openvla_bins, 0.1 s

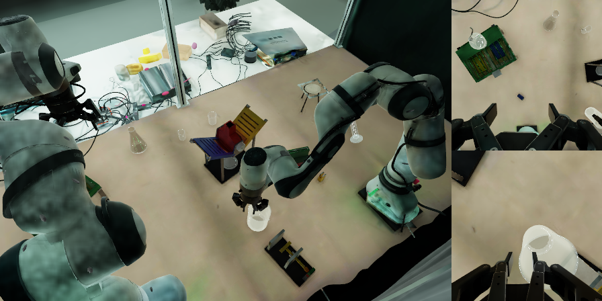R 93 237 1128, 2 61 80, 97 19 -16, 36. L -441 -51 860, 3 64 77, 89 -37 27, 88. Camera 1154, 0 -60 -80

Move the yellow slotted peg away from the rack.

128 128 128 128 128 128 104 128 128 128 128 128 128 255
